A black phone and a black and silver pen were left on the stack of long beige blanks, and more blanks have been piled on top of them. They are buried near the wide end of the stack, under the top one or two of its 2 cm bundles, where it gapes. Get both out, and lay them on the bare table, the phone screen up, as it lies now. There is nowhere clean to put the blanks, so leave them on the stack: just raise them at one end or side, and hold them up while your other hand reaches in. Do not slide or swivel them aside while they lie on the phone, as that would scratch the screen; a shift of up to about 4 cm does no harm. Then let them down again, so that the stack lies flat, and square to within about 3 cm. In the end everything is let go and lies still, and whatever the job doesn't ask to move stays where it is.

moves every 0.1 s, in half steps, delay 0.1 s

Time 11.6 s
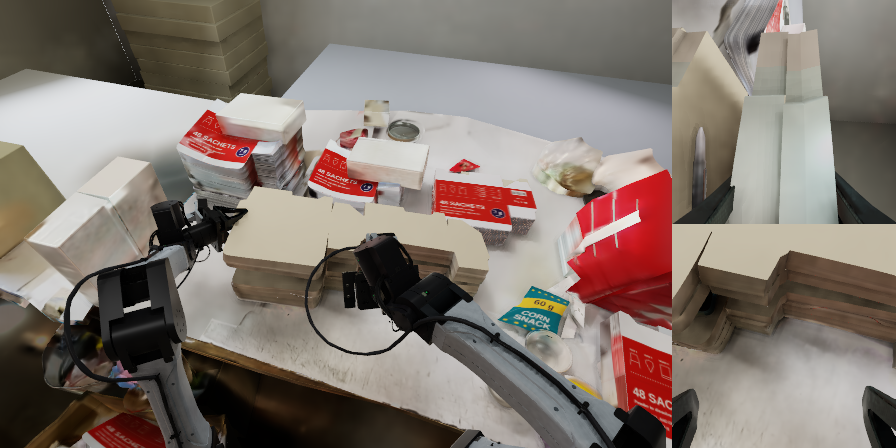C547 R521647347493571570599498512098 L442658405572524566518403516045

R450512513511498503500 L518356492526506513490
R443514514514498504500 L522344490529506515490
R437512515516498504500 L528336489530506517490
R451508514514500504500 L526346490533508513490
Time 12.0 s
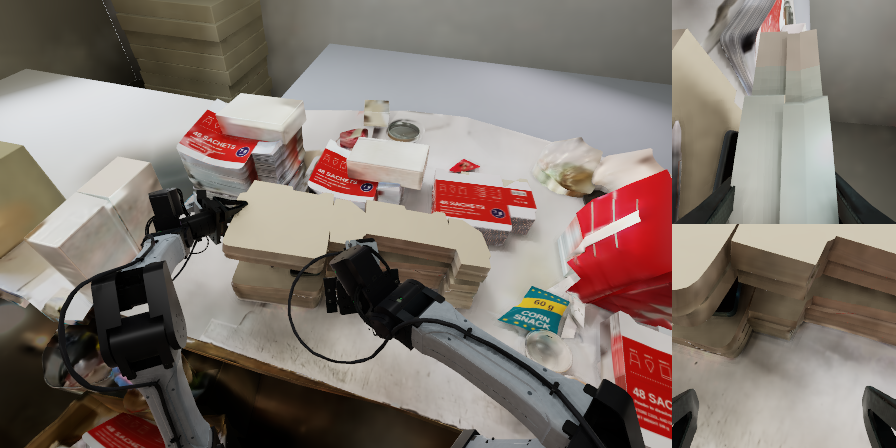C547 R511651348491568573599498514098 L443652406570529565522404520045

R468502509509500504500 L523360487535508512490
R465502511510500506500 L529352486536508514490
R474500510509500504500 L527360487536510511490
R479504507 L526360490541510511490
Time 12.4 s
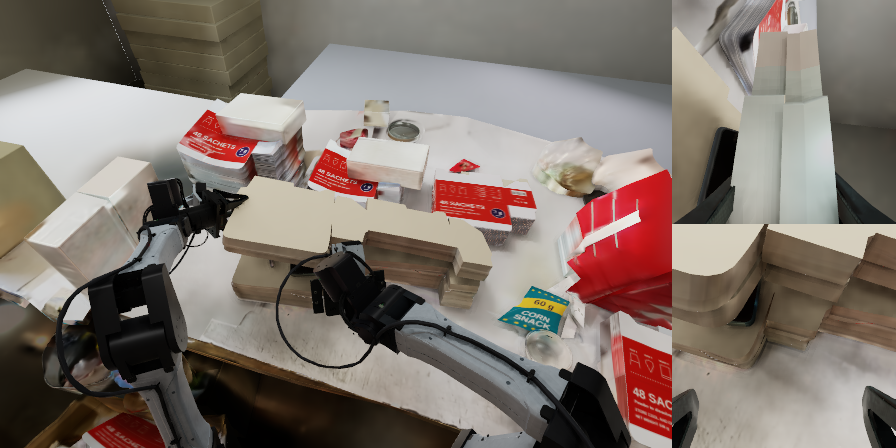C547 R505653349489564576599499515098 L444647405569533564525406522045

R463510507507498501500 L532346487541510516490
R469506506507498501500 L532352487542510513490
R474506503 L530356488542512513490
R463506507508498502500 L536344486543512515490
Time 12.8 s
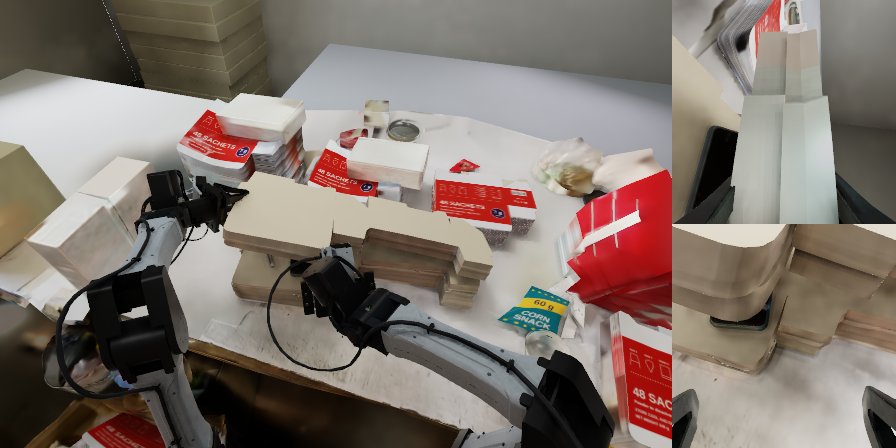C547 R500655350488563577598498517098 L445643405568535564527406523045

R469502506508500502500 L534350487543512515490
R476504507 L533356488546514513490
R460508507508498502500 L540342486547514514490
R467500507506498503500 L538352485545514514490
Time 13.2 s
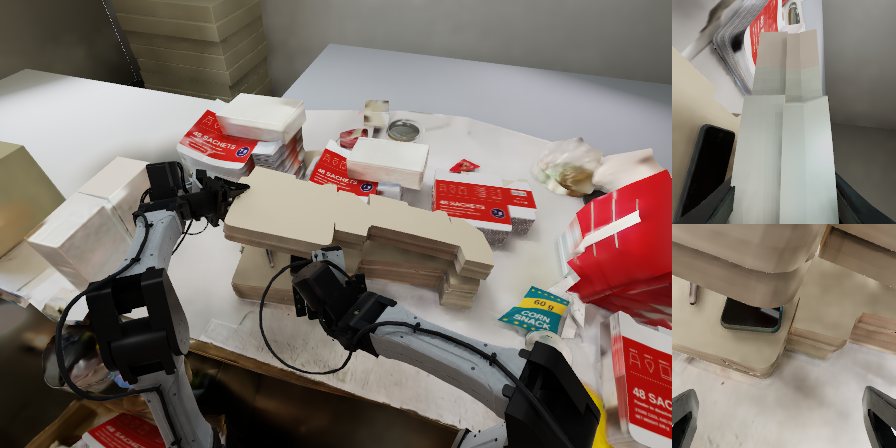C547 R497656351488560579599498517098 L446640405567538564529407524045

R473502506 L536356486546514513490
R458502508508498502500 L542342485548516516490
R466496508509498504500 L539354484545514514490
R472496507506498503500 L538358485546516513490
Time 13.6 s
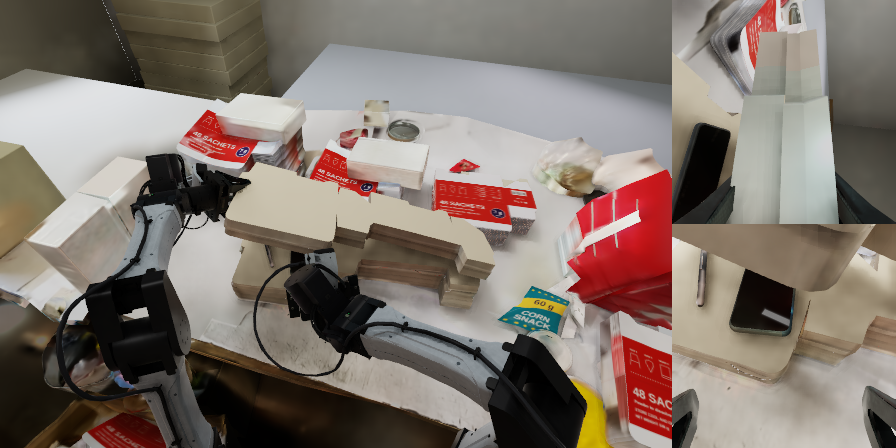C547 R492660351487559580598497518098 L448634405565540564532409525045

R455494510510498506500 L546350483547516514490
R462490510510498506500 L541362483544516512490
R441502513512496505500 L550344483544516516490
R453492511510496506500 L547356485545516514490
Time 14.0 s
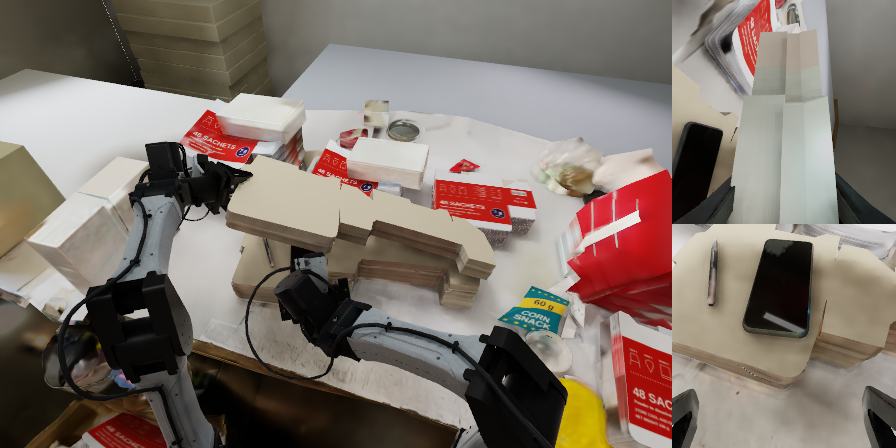C547 R488663352486557581598497519098 L450628405564542564536410523045

R443492514513496506500 L548354484543518515490
R452484513512498505500 L540376486538516510490
R447486516513498506500 L537390488534516508490
R445488513512496505500 L531408494535516505490
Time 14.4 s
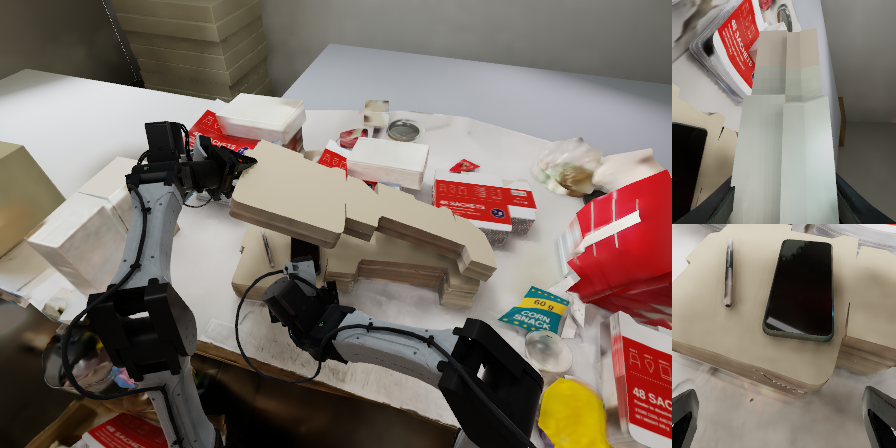C547 R481665353484554582598497521098 L454617404563543565543411517045

R450490513512496505500 L522422499532514505490
R454488512512496505500 L520430503530512504490
R460486511511496503500 L521430504530512504490
R465484511511498503500 L520430507532512505490
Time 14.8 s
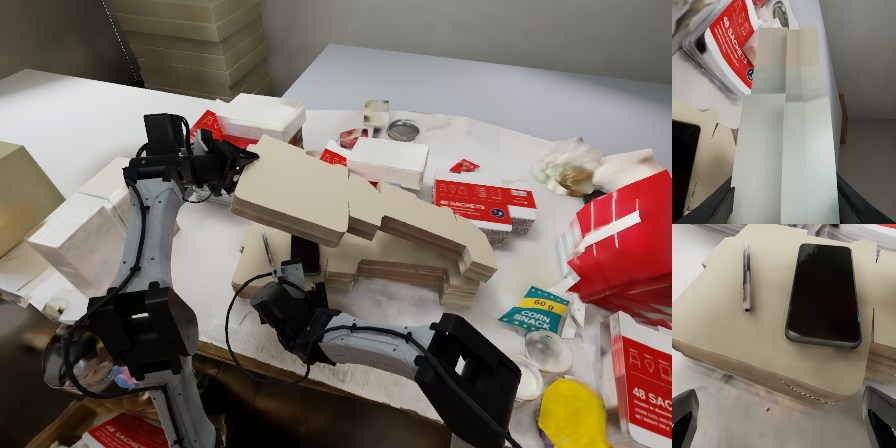C547 R476667354483552584598498522098 L455614402563544564543412517045

R466484510508498502500 L518434508532512505490
R467484507508496502500 L518434508532512503490
R467486507508496502500 L518436511532512505490
R469488506508496502500 L518436511534514504490
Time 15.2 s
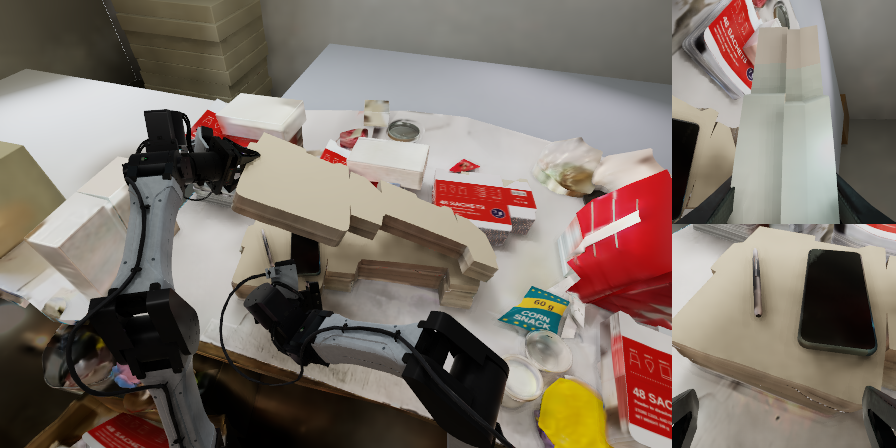C547 R473668354482549585598498522098 L456613402562544564544412518045

R473486506507498501500 L518436511534514504490
R481484506 L517438509534514504490
R485482506 L517438509534514504490
R487482505 L517438509534514504490
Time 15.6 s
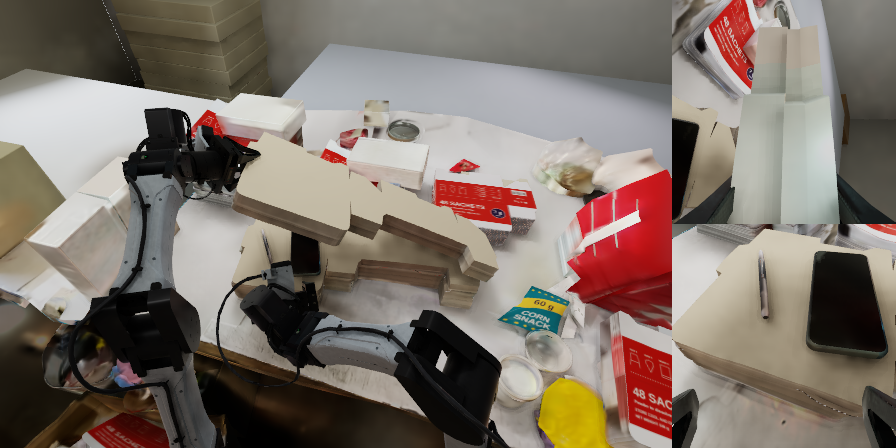C547 R471668355482548586598498522098 L456613402562545564544412518045

R486484503 L517438509534514504490
R486484503 L517442509533512502490
R488488502 L512448509531510501490
R494496501 L508456509525508500490
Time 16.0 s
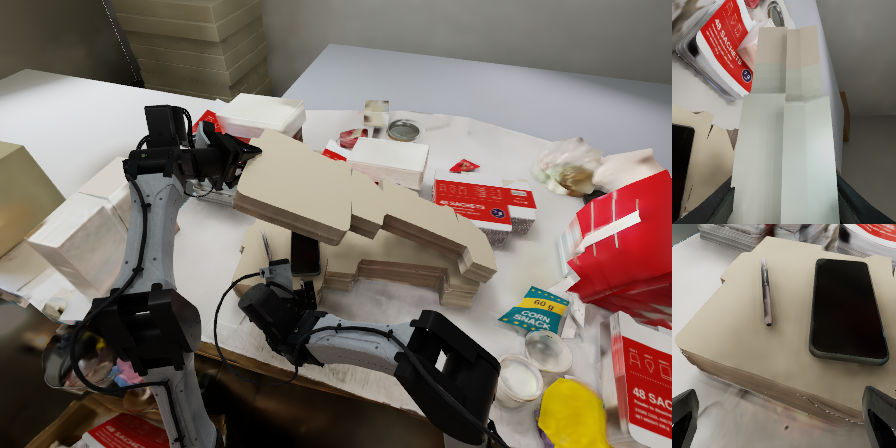C547 R470666355481546586597498522098 L458610403564542565546412511045

L507462508522506499490
L504466507517504497490
L501470506512502498490
L499476505510500497490
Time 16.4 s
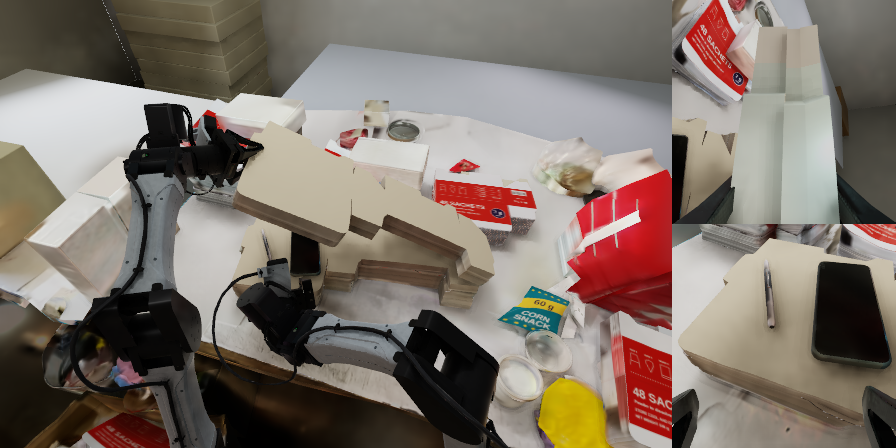C547 R469666355481547586597497523098 L459608403566539565548412505045

L499478505507498496490
L497480506507498496490
R517506525501506502500 L497480506507498496490
R532514548504512502500 L497480506507498496490
R541518564505516501500 L499480505507498496490
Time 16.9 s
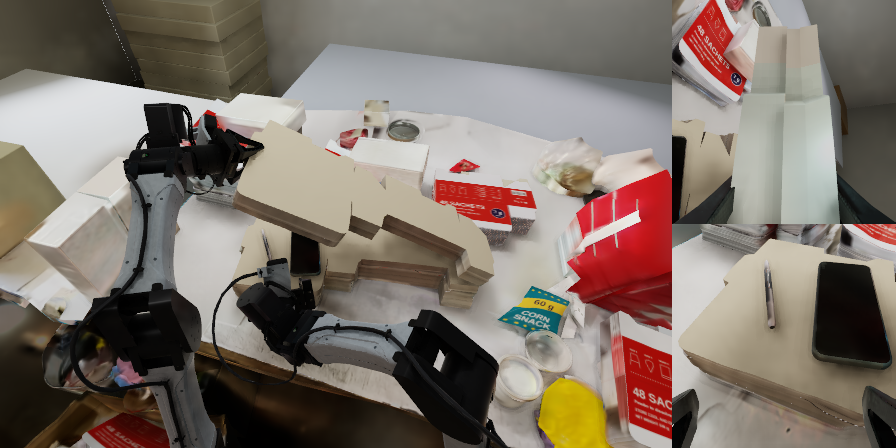C547 R470667357482546587598498522098 L459608403566539565547412504045

R542518561505516501500 L499480505507498496490
R536516551505514501500 L499482505508498498490
R528510541505512501500 L499482505508498498490
R526508538505510501500 L499482505509500500490
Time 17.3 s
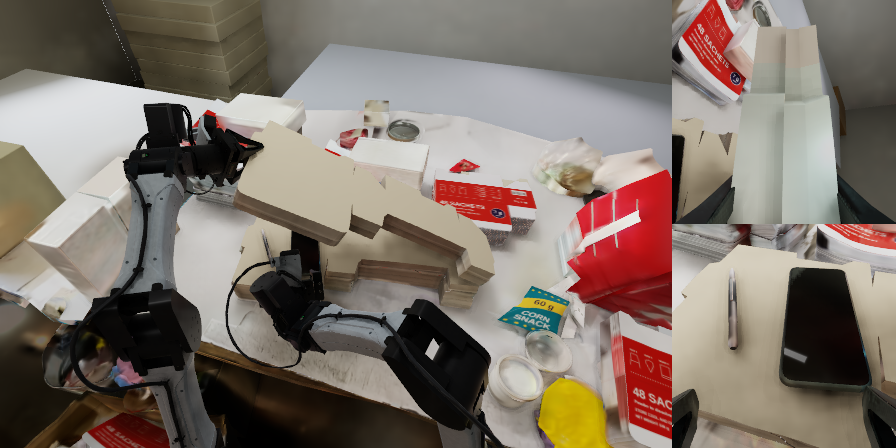C547 R475670366489544589599498514098 L459608403566539565546411506045

R525508536505510501500 L499482505510500501490
R522504531505510501500 L499482505510500501490
R518502527504508502500 L501482506511500503490
R516500523504506502500 L500482504511500503490
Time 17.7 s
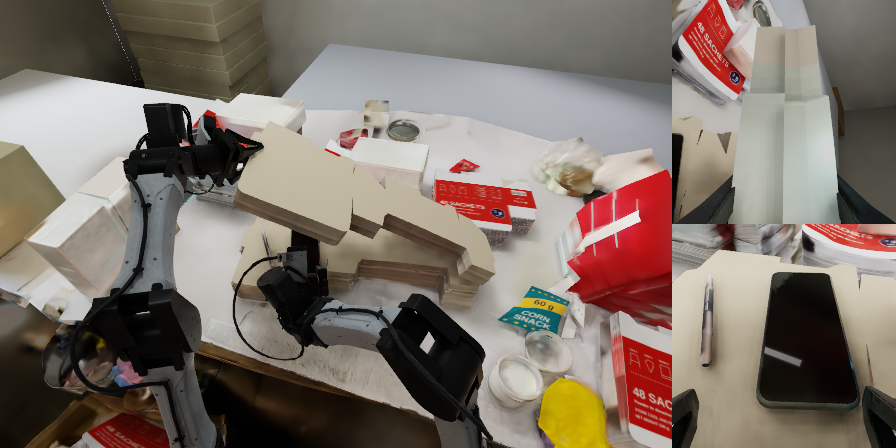C547 R479672370493542590600497509098 L459608403566538565545411507045

R516500523504506502500 L499482505513500502490
R516500523504506502500 L497482506513500502490
R515502522503506501500 L499482505511500503490
R512500516 L500476504514500504490
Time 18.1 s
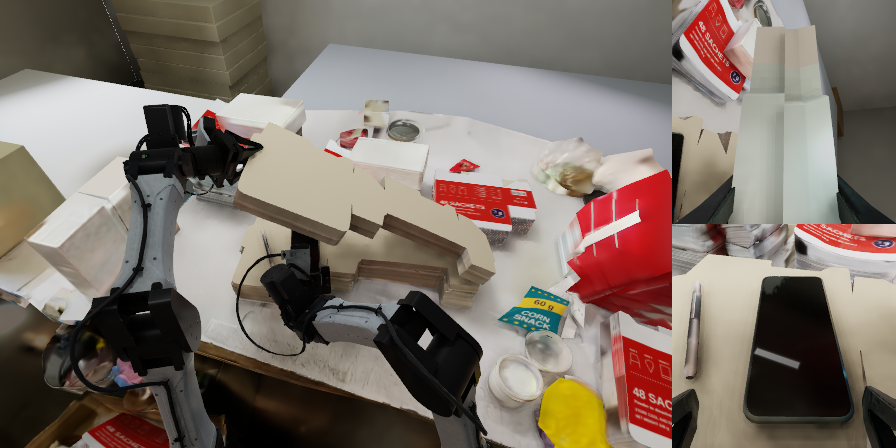C547 R480672373495541591600498507098 L458609403566539564545411508045

R508498514 L500476504514500504490
R508498509 L500476504514500504490
R507498508 L500476504514500504490
R507500508 L500476504514500504490
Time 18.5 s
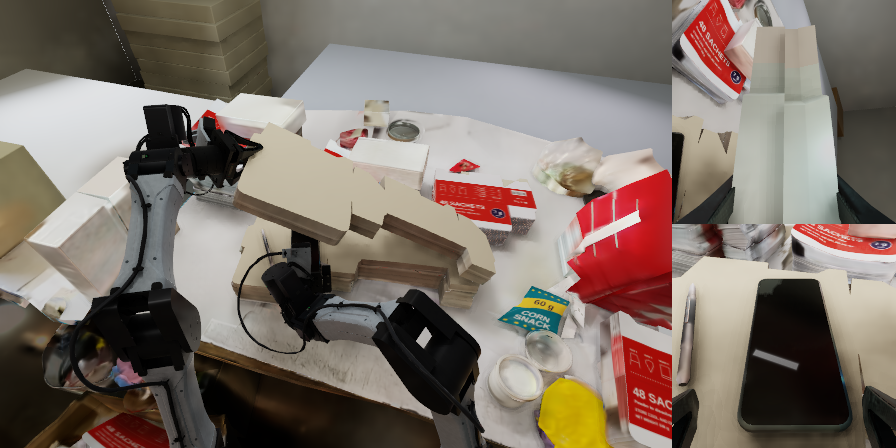C547 R480672373495541591600498506098 L458609403566538564545411508045

R506500506 L500476504514500504490
R506500506 L500476504514500504490
R504500502 L500476504514500504490
L500478504514500504490
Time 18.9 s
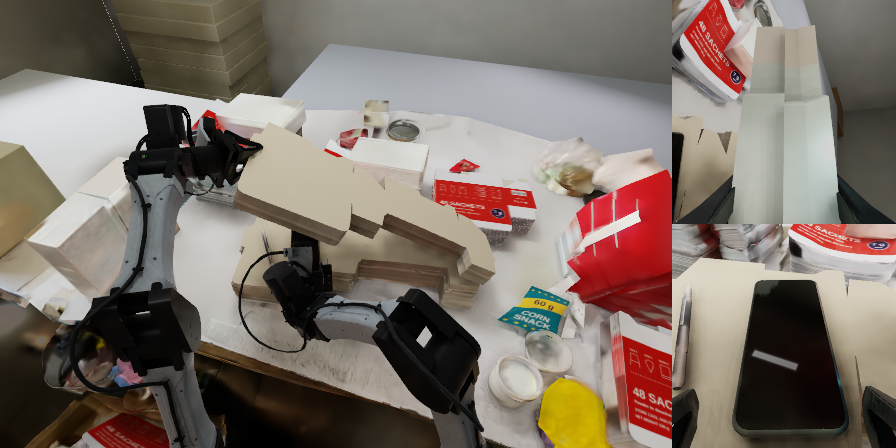C547 R481672374496541591600498505098 L458608403566538564545411507045

L499478505514500504490
L498482508511500503490
L494486510511500503490
L494490513508498502490
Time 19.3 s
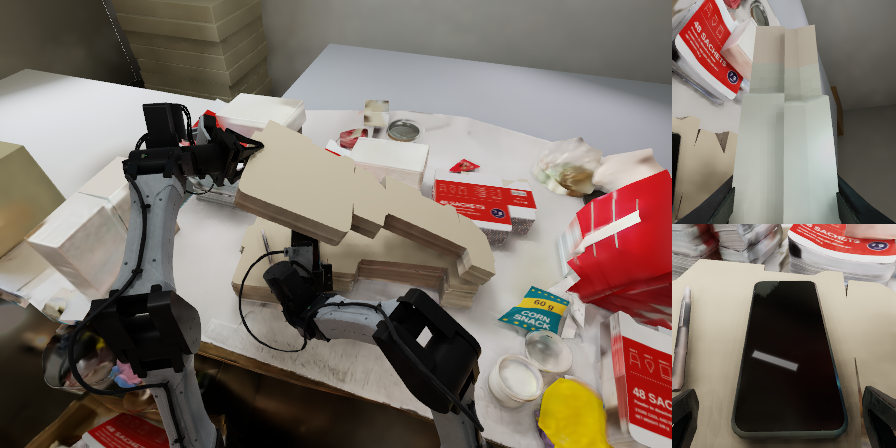C547 R481672374496541591600498505098 L459607402566538565545411506045

L494490513508498502490
R500510525 L495490512508498502490
R503520549 L495490512508500502490
R503528570 L495490512508500502490
R500530569 L495490512508500502490
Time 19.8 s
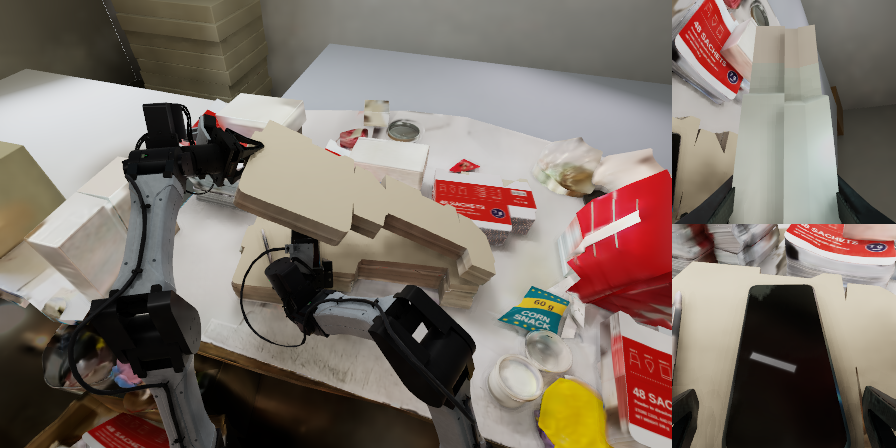C547 R483674381499540592600497503098 L459607402566538565545411506045

R492518546 L497490511508500502490
R484512528499492503500 L497490511508500502490
R481512515499492503500 L497494511507500501490
R483512510499494503500 L495496512
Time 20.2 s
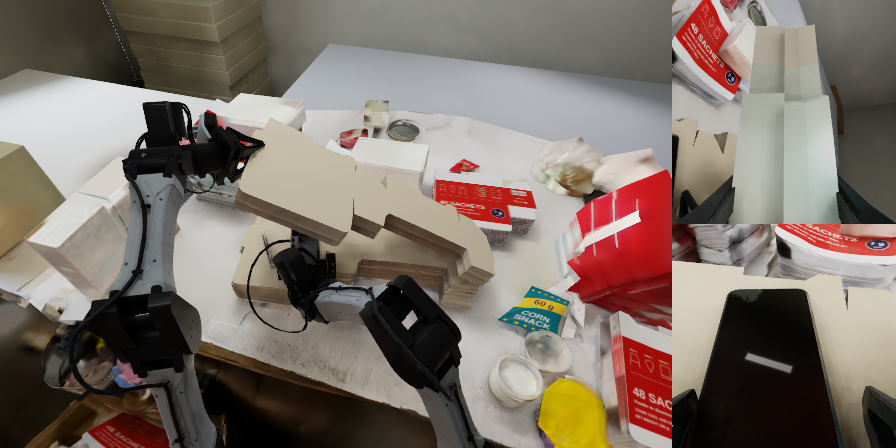C547 R483678387499540591600497503098 L460606402567537565546411504045

R487512505499494503500 L494498513
R490508503499496503494 L495498512
R491506500499496503494 L495498512
R493506499497496502488 L495498512
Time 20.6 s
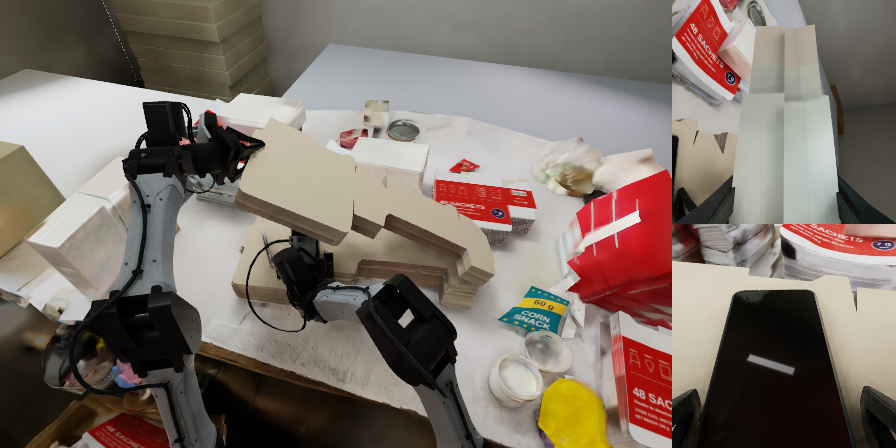C547 R482678388498540592600497503093 L460606402567537565546411504045

R493506499497496502488 L495498512
R493506499497496502488 L495498512
R495506499498496501488 L495498512
R497506499498498501488 L495496512
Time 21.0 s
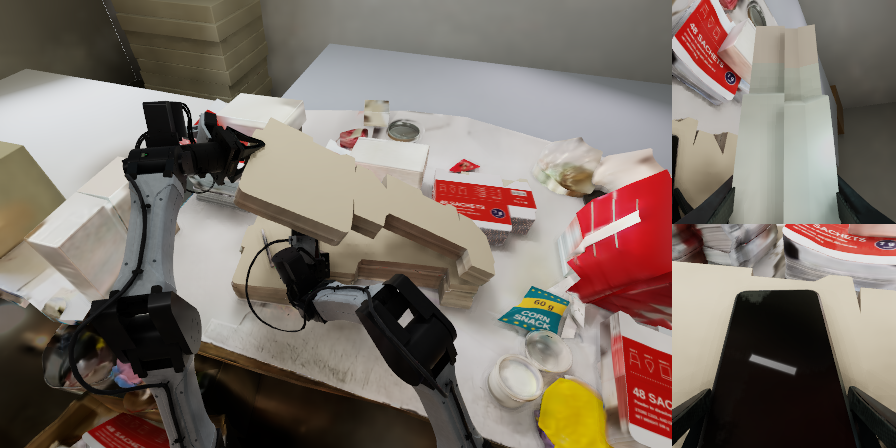C547 R482678388497540592600498504078 L460606402567537565546411504045

R497506499498498501488 L495496512
R497506499498498501494 L495496512
R497506499497498499494 L497494511507498501490
R499494498497498499494 L499492510508498502490
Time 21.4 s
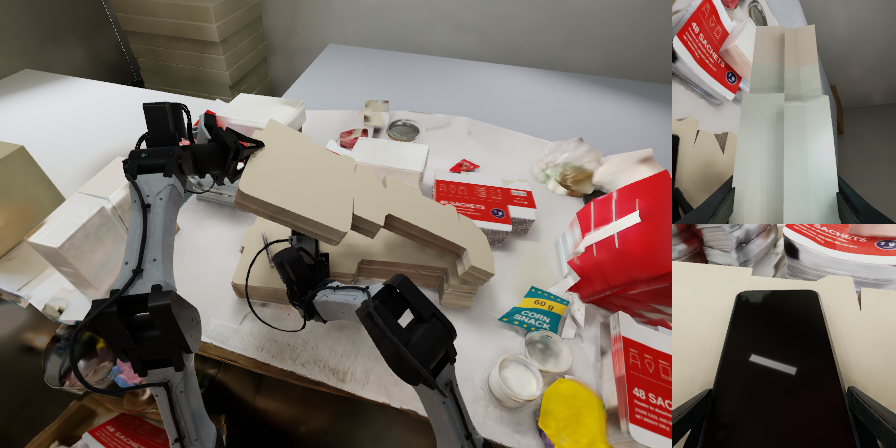C547 R482678388497540592600498504078 L459607403567537564545411505045

R499486498497498499504 L499488507508498502490
R501474481 L499488507508498502490
R504462466 L499488507508500502490
R504462466 L499488507508500502490
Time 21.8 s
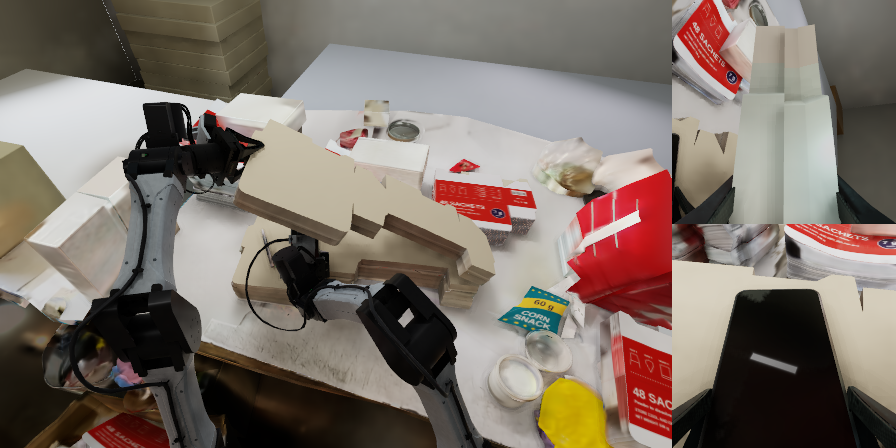C547 R482678388497541591600498505078 L459607403567537564545411505045

R506464471 L499488507508498502490
R503464480 L499488507508500502490
R504466484 L499488507508500502490
R503466485 L499488507508500502490
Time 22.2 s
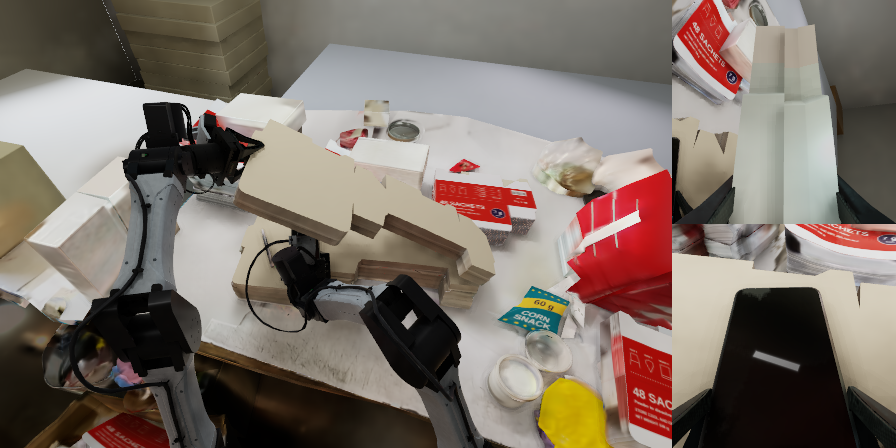C547 R482678387497543590600497505078 L459607403567537564545411505045

R503466485 L499488507508500502490
R502466487506502503500 L499488507508500502490
R502468496507504505500 L499488507508500502490
R503470505507504505500 L499488507508498502490
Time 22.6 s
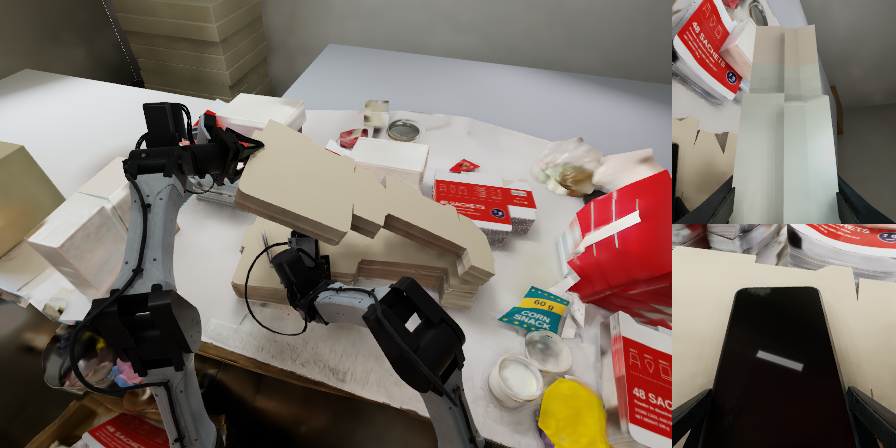C547 R482677383496545589600496507078 L459607403567537564545411505045

R503472510507506505500 L499488507508500502490
R502478508507504505500 L499488507508500502490
R499482507506504503500 L499488507508500502490
R499484507506502503500 L499488507508500502490
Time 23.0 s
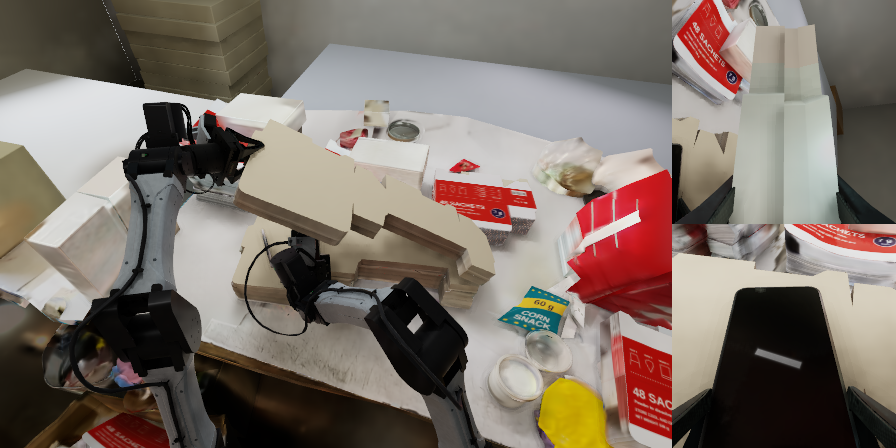C547 R483676384497543590600496505078 L459607403567537564545411505045

R497486506505500504500 L499488507508500502490
R497488506 L499488507508500502490
R495492503 L499488507508500502490
R494494501 L499488505508500502490
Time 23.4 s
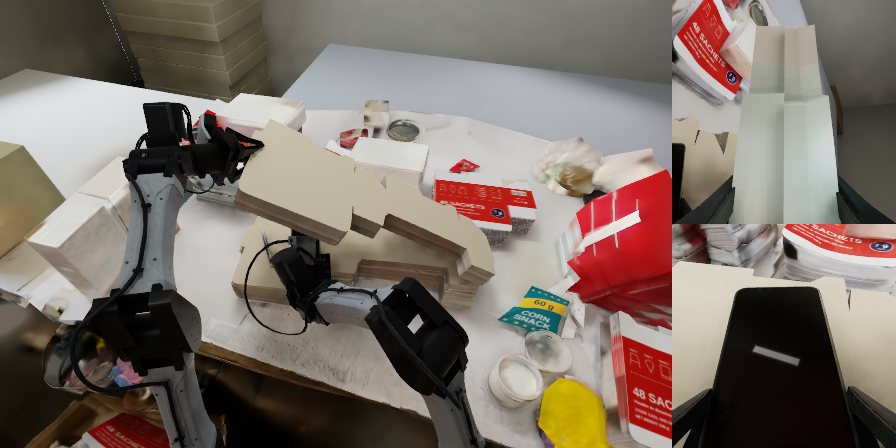C547 R483674384497541591600497505078 L459607403567537564545411505045

R496498500 L499488505508500502490
L499488505508500502490
L499488505508500502490
R514500476 L499488505508498502490
R532500452 L499488505508500502490
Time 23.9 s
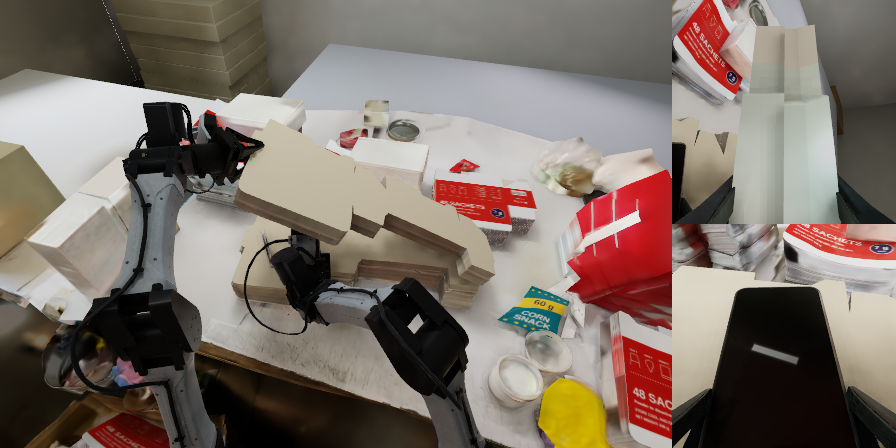C547 R483674384497541591600498505078 L459607403567537564545411505045

R547502434 L499488505508498502490
R551506427 L499488505508498502490
R550510426 L499488505508498502490
R551514427 L499488505508498502490
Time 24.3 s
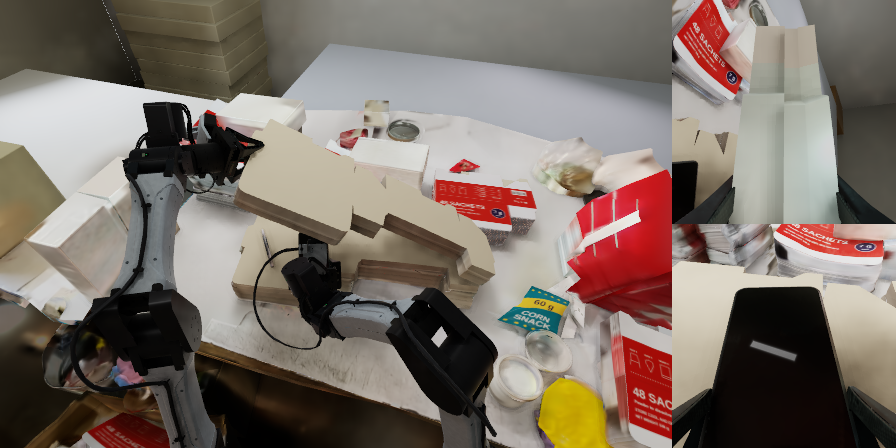C547 R490671373495541591600498506078 L459607403567537564545411505045

R555516427 L499488505508498502490
R556516429 L497490506508498502490
R556516429 L497488506508498502490
R556518429 L497488506508498502490
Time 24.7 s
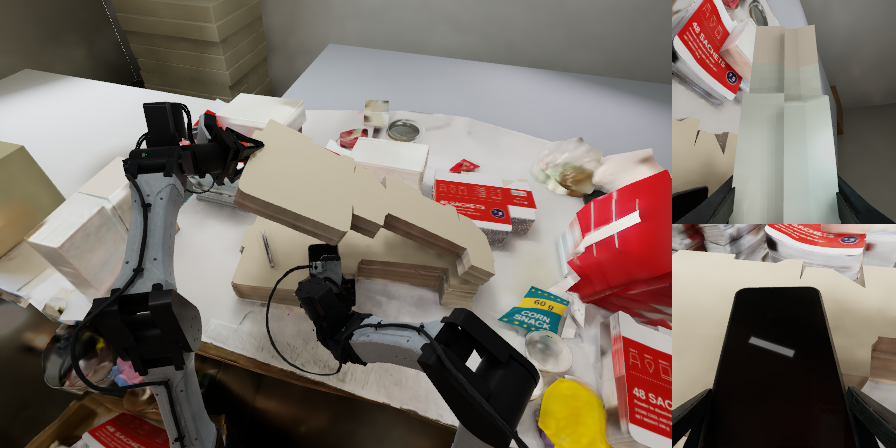C547 R498671361494540591600499507078 L459607403567537564545411505045

R560520427 L497490506508498502490
R561522429497502495500 L497490506508498502490
R560536431497502495500 L497488506508500502490
R560550431496504493500 L499488505508500502490
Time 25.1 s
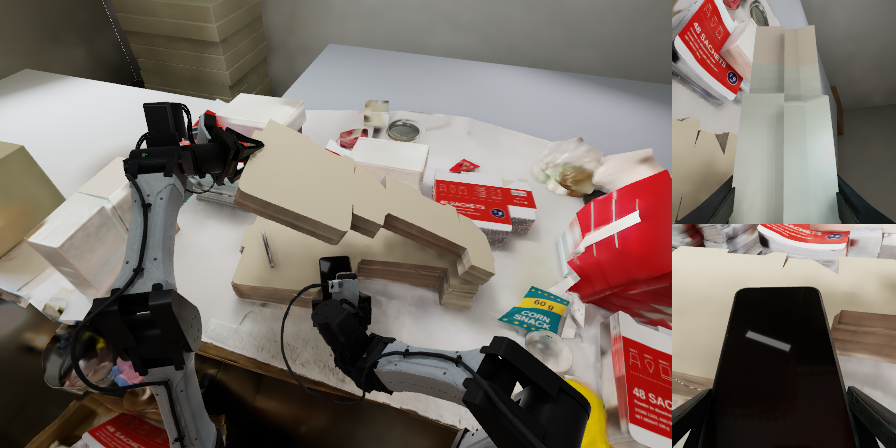C547 R506669350492538592600501508078 L459607403566538565545411506045

R556562433495504491500 L499488505510500501490
R545582449495504491500 L500488504510500501490
R535592469497506495500 L499488505510500501490
R526598481497506495500 L501482502511502503490
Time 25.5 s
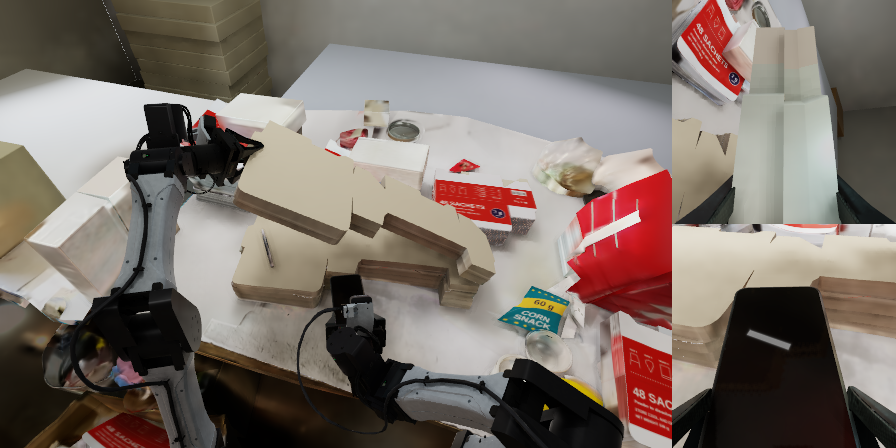C547 R512678341493539592600500508078 L458609404566538565544411508045

R518600487497504495500 L502476499514502504490
R514586492 L502474499514502504490
R511568496 L502474499514502504490
R510556497 L502476499514502504490
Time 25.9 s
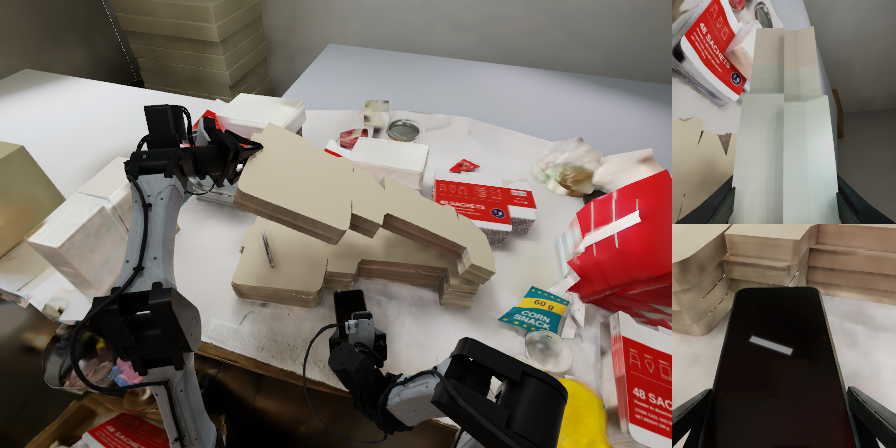C547 R513691340494541591600498508078 L458609404566538565544411508045

R511548496 L502476499514502504490
R515546494 L502476499513502502490
R518542492497504495500 L501478502511502503490
R520540491496504493500 L500482504511502503490
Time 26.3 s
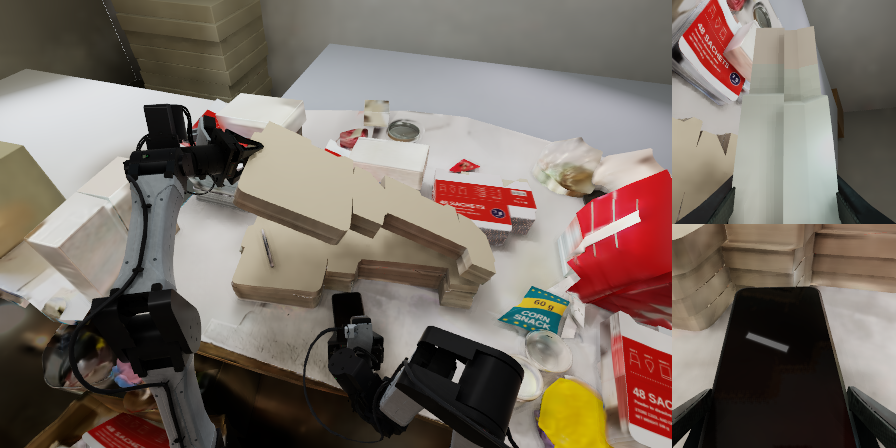C547 R512694341492539592600501508078 L459607403566538565545411506045

R522542490496504493500 L499486507510502501490
R523548487495504491500 L499486507508502502490
R524552486494504490500 L499486507508502502490
R524548486494504490500 L501486506508502502490
